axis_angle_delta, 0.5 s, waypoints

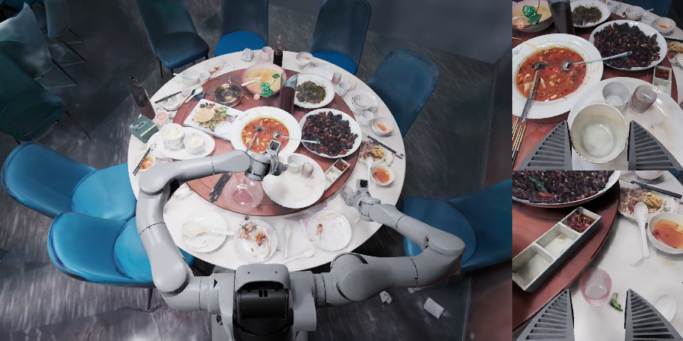R 530 -455 105, 60 -10 -79, -17 -99 0, 72. L 585 -92 307, 55 -27 -79, -45 -89 -1, 79. Camera -164 17 1430, 54 -1 -84, -3 -100 0

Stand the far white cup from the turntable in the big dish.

right position: 0.1 0.0 0.1; rotation: 0.01 -1.00 -0.05 0.1; gripper: 7.4
left position: -0.2 -0.2 -2.9; rotation: -0.63 0.74 -0.24 0.4; gripper: 7.3
